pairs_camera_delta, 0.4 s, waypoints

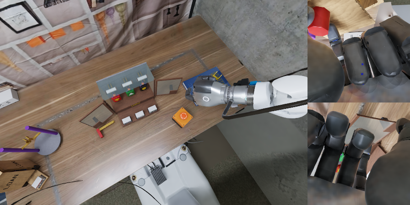R 177 -58 575, 0 -48 88, 100 1 0, 42, tips -53 -133 240, -50 -187 240, -11 -127 172, 11 -127 167, 23 -134 139. L -577 275 474, 10 11 99, -89 -43 14, 20, tips -69 150 219, -70 180 220, -32 148 128, -13 151 125, 2 166 111. Camera 776, 0 -33 -94

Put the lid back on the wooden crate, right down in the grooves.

R: position x=+0 y=+0 z=+0 grip=+2 thumb thumb_x=+0 thumb_y=+0 thumb_z=+0 index index_x=+0 index_y=+0 index_z=+0 | L: position x=-6 y=-3 z=+0 rotation rx=-0.2 ry=+0.0 rz=+0.1 grip=-20 thumb thumb_x=+0 thumb_y=+0 thumb_z=+0 index index_x=+0 index_y=+0 index_z=+0
